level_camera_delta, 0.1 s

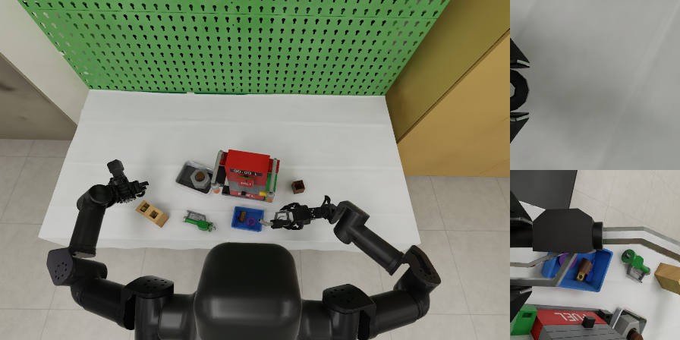R 142 1103 276, -72 70 5, -12 -19 97, 56. L -520 1137 414, -9 94 33, 89 -7 44, 44. Camera 1249, 2 91 42, 100 -2 0

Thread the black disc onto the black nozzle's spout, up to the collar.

R500500500500500500459 L524473482501506496456
